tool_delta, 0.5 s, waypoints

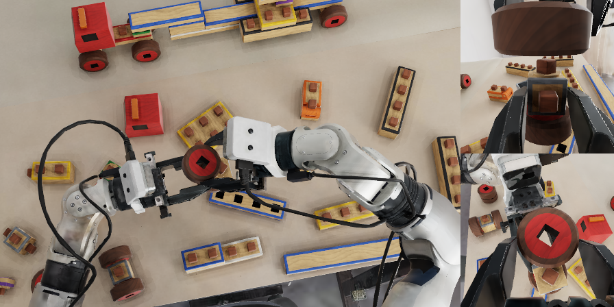R -27 718 225, -85 53 4, 1 -5 100, 51. L -36 772 226, 97 -3 25, 25 14 -96, 31. Camera 929, 0 95 32, 100 0 0

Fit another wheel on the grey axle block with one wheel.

R481503484499502500459 L500500500500500500469
